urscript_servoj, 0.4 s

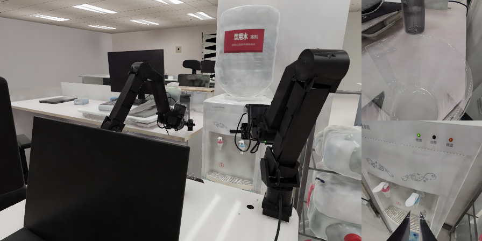R joints 30 67 8 44 9 0, 298 -162 114, 89 35 -29, 36 -93 1, 10. L joints -19 122 49 51 -35 -12, 482 248 37, 88 31 -36, 33 -94 -2, 73. Camera -551 -320 374, 85 47 -25, 48 -88 0
servoj([0.5149, 1.1756, 0.1470, 0.7635, 0.1500, 0.0071]) # right
rq_move(226) # right
servoj([-0.3277, 2.1282, 0.8472, 0.8885, -0.6119, -0.2122]) # left
rq_move(42) # left

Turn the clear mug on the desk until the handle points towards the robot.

rq_move(229) # right
servoj([-0.3251, 2.1410, 0.8493, 0.9126, -0.6082, -0.2139]) # left
rq_move(1) # left
